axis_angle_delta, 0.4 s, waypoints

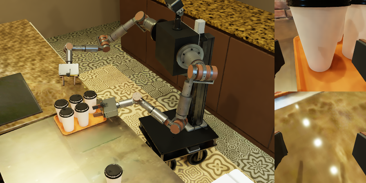R 807 -233 94, 23 66 -71, 95 -32 1, 72. L 721 159 96, 96 -20 -19, -21 -98 0, 72. Base. Camera 1060 1735 1338, -31 -77 -56, -93 37 0

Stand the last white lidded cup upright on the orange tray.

right position: 0.0 0.0 0.0; gripper: 7.2
left position: -0.4 0.1 0.6; gripper: 7.2
base: 0.0 0.0 0.0
